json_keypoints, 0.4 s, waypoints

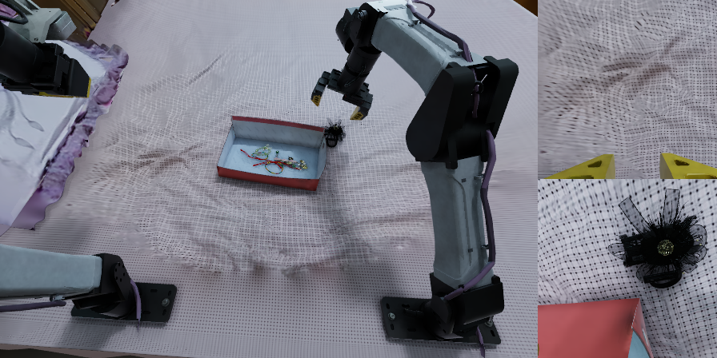R 482 -146 126, 18 15 -97, -31 -93 -20, 93. L 278 361 310, 48 2 -87, 1 -100 -2, 22. Camera -69 -5 548, 59 6 -81, 6 -100 -3
{"right": {"points": [460.6, -164.0, 242.6, 499.4, -93.4, 137.1, 463.9, -198.5, 114.5]}, "left": {"points": [220.2, 358.4, 415.0, 278.6, 339.5, 309.8, 278.2, 381.8, 310.5]}}

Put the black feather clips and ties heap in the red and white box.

{"right": {"points": [478.1, -196.6, 212.3, 512.9, -122.7, 107.5, 468.2, -224.7, 82.9]}, "left": {"points": [220.4, 358.6, 415.1, 278.6, 339.2, 309.8, 278.2, 382.0, 310.5]}}
